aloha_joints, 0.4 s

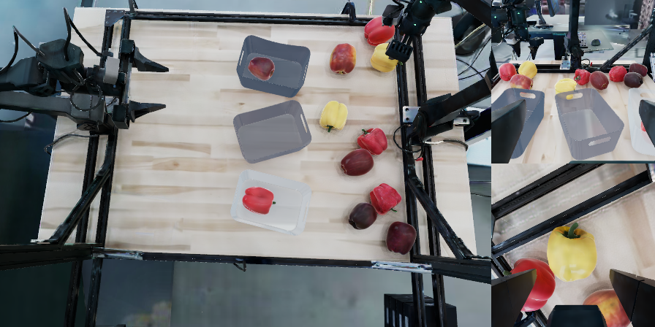R joints -71 86 62 -67 1 -45, 231 -380 110, -1 -1 -100, -90 43 1, 80. L joints 1 20 29 -19 0 1, 2 221 281, 1 -99 -17, -100 -1 0, 80. Camera -309 25 959, 21 1 -98, 3 -100 0
[0.011, 0.352, 0.509, -0.339, 0.003, 0.018, 0.99, -1.241, 1.498, 1.077, -1.163, 0.012, -0.783, 1.00]

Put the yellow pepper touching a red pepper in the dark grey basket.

[0.011, 0.352, 0.509, -0.339, 0.003, 0.018, 1.00, -1.242, 1.521, 1.004, -1.067, 0.013, -0.765, 1.00]
